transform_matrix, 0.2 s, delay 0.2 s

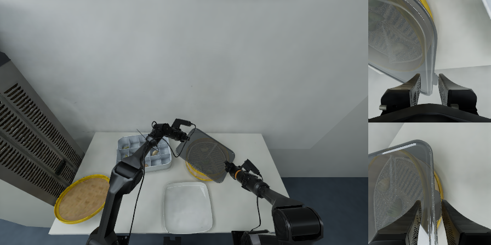R 330 -275 83, 65 6 -76, -52 -69 -50, 28. L 501 -27 139, 35 -52 -78, 54 79 -29, 28. Camera -82 17 897, 68 -4 -73, -3 -100 3
right matrix: 0.549 -0.523 0.652 0.330 -0.723 -0.689 0.057 -0.275 0.419 -0.502 -0.756 0.083; gripper: 0.028
left matrix: -0.765 0.539 0.353 0.501 0.316 0.792 -0.523 -0.027 -0.562 -0.289 -0.775 0.139; gripper: 0.028

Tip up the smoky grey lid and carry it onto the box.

right matrix: 0.546 -0.462 0.698 0.353 -0.693 -0.718 0.067 -0.260 0.471 -0.520 -0.713 0.109; gripper: 0.027
left matrix: -0.782 0.507 0.362 0.496 0.281 0.806 -0.521 -0.010 -0.556 -0.306 -0.773 0.137
